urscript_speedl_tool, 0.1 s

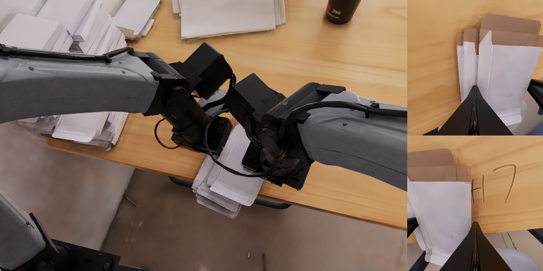R 76 528 194, 0 99 13, 89 5 -45, 0. L -25 535 247, 33 94 -4, 86 -31 -41, 0. Camera 558, -9 88 46, 100 10 0

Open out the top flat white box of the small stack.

speedl(in_tool([0.000, 0.000, 0.000, -0.05, -0.01, 0.02]), a=5) # right
rq_move(255) # right
speedl(in_tool([-0.001, 0.001, -0.004, -0.01, -0.04, -0.01]), a=5) # left
rq_move(255) # left
